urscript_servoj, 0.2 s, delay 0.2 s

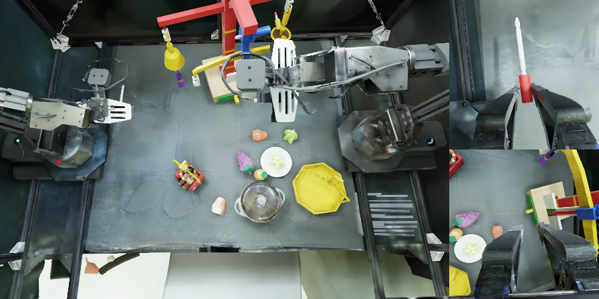R joints 5 -12 8 -22 68 5, 38 -77 310, 31 47 -83, 94 0 35, 17. L joints 0 -28 65 -144 -59 72, 107 324 78, 50 0 -87, -5 -100 -3, 13. Camera -257 -3 828, 29 0 -96, -2 -100 0
servoj([0.0883, -0.2135, 0.1315, -0.3918, 1.1860, 0.0885]) # right
rq_move(185) # right
servoj([-0.0006, -0.4849, 1.1410, -2.5089, -1.0356, 1.2635]) # left
rq_move(202) # left

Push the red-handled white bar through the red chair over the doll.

servoj([0.2307, -0.0526, 0.1252, -0.5139, 1.1619, 0.4922]) # right
rq_move(188) # right
servoj([-0.0349, -0.6107, 1.1282, -2.5482, -1.0369, 1.5149]) # left
rq_move(255) # left
